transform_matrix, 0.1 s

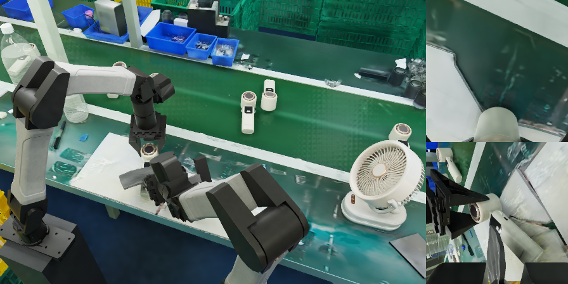R 200 60 88, 58 59 -55, -39 -40 -83, 6. L 331 124 41, 10 6 -99, 39 -92 -1, 51. Camera -269 -307 811, 66 25 -71, 35 -94 0
right matrix: 0.714 -0.386 0.584 0.200 -0.700 -0.398 0.593 0.060 0.004 -0.832 -0.555 0.088; gripper: 0.006
left matrix: 0.913 0.395 0.103 0.331 0.391 -0.919 0.058 0.124 0.117 -0.013 -0.993 0.041; gripper: 0.051

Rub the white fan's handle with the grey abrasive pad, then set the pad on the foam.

right matrix: 0.694 -0.386 0.608 0.204 -0.720 -0.374 0.584 0.060 0.002 -0.843 -0.538 0.066; gripper: 0.000
left gripper: 0.011
